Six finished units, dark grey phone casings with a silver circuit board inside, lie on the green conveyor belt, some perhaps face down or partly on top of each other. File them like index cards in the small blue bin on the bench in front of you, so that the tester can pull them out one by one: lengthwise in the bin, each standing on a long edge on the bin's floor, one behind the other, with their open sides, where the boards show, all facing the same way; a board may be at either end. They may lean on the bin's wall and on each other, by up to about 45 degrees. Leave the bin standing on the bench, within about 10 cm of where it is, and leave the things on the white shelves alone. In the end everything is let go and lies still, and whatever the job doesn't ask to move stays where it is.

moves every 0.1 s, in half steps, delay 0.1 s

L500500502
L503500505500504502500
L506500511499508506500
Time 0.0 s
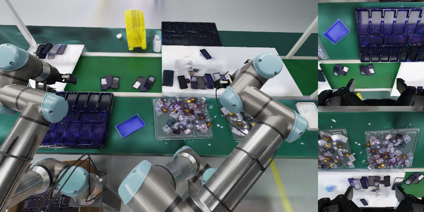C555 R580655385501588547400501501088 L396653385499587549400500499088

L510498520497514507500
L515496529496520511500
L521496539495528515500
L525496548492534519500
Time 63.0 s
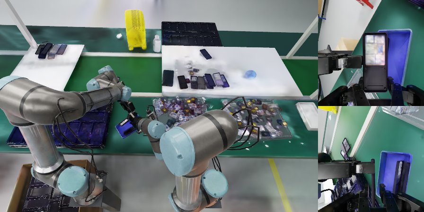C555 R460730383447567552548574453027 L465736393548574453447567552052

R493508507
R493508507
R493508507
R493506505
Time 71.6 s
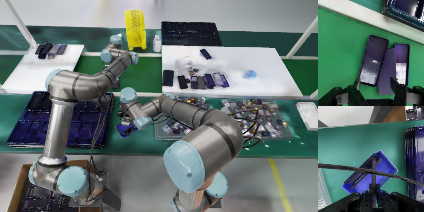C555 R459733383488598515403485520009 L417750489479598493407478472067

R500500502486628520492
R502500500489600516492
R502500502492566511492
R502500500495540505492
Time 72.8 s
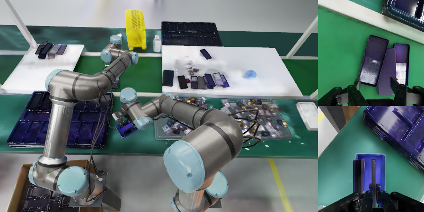C555 R459733383488598515441481578009 L417750489479598493407478472067

R508522502 L512518500496546491500
R506520501 L514520501494554489500
R504514501 L514526501496544491500
R502508500 L512530500497532493500
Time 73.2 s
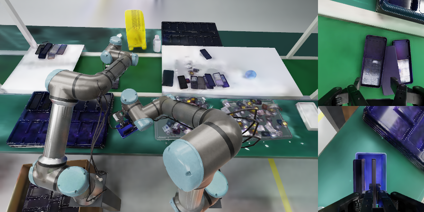C555 R460735383488598516442480579009 L418752490481598494403481487067

R502518500 L508528502498518498500
R502528500 L504528501500510498500
R500538500 L502526498
R500540500 L500522498
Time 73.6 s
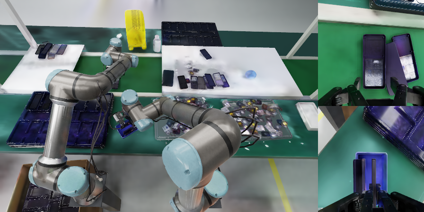C555 R460737383488598516442480579009 L419755490483598496402483497067

R500544500 L500518498
R500546500 L498516498
R500542500 L498512498
R502536498 L498510498
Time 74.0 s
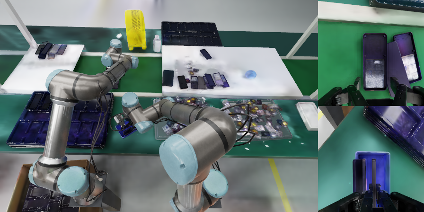C555 R460742383488598516442480579009 L419757490483598496402483498067

R503528496 L498508498
R505522495 L498508498
R505520493 L498506498
R505514493 L500506498498500500468
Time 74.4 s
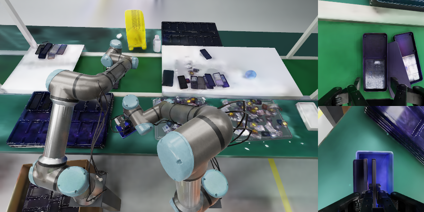C555 R460745383488598516442480579009 L419758490483598496402483498067

R505512495 L500504500500500500468
R503508496500500500514 L500502500500500500468
R502506498500500500505
R502504500500500500506 L500498500500500500483
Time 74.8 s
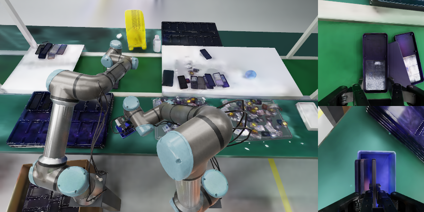C555 R461747382488598516442480579009 L419758489483598496401483498053

R502502500498500500506 L500498500500500500483
R503498494 L500492500500500500483
R506492491498500500495 L500488500
R509478485 L500470500
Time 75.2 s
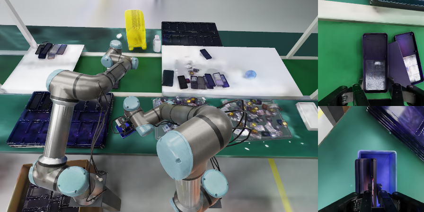C555 R461747382488598515442481579014 L419758489483598496401483498053

R511464484 L500454502
R506452491513496509500 L502438502498506491490
R500446500523494519500 L502428502495514483490
R495442507533490529513 L504426503491520474490
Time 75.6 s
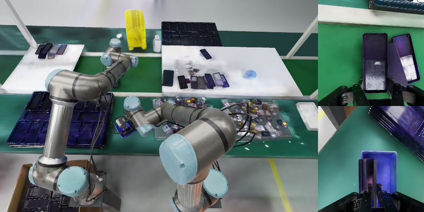C555 R462744381487598516442480579014 L419755489484599495401484499053

R490442512540488534513 L504426501490526469490
R489442514544486537513 L504428501488528465490
R489444514547486540513 L504430501489530463490
R489446514547484540507 L504434501489530463490
